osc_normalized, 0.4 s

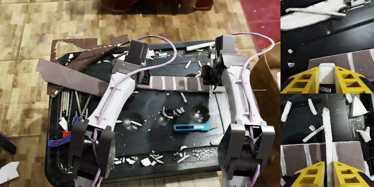R 533 -223 51, 33 -2 -94, -4 -100 0, 12. L 547 47 58, 50 -9 -86, -16 -99 1, 20. Camera 71 17 866, 44 2 -90, 2 -100 -2

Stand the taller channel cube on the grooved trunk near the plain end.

[0.002, 0.002, 0.001, 0.000, 0.000, 0.000, 0.85, 0.000, 0.001, -0.006, 0.000, 0.000, 0.000, 0.67]
